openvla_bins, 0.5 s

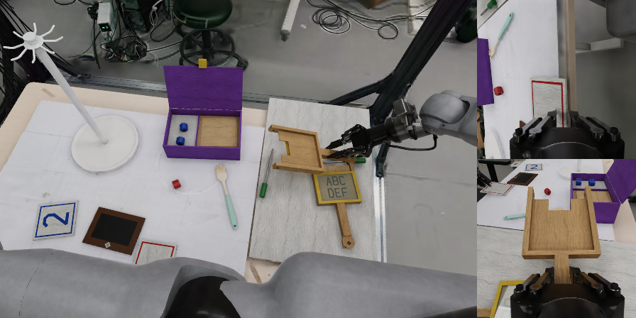R 249 -16 887, -79 32 53, -4 -88 47, 22. L -236 314 809, 13 -35 93, -12 92 36, 17. Camera 872, 0 -47 -88

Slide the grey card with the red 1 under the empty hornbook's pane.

128 128 128 128 128 128 1 131 80 82 114 126 129 0
